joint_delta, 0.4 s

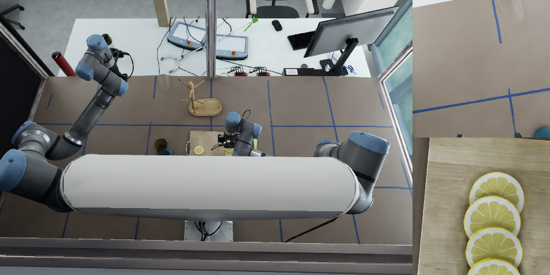R joints 33 -51 86 -85 113 -117, 463 -120 28, -1 0 -100, -4 100 0, 76. L joints -79 -126 -97 -60 -135 -7, 649 486 375, 0 1 -100, -17 -99 -1, 60. Camera -189 -13 1516, 42 2 -91, 1 -100 -2

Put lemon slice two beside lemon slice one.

R500499500500500500468 L500500500500500500501
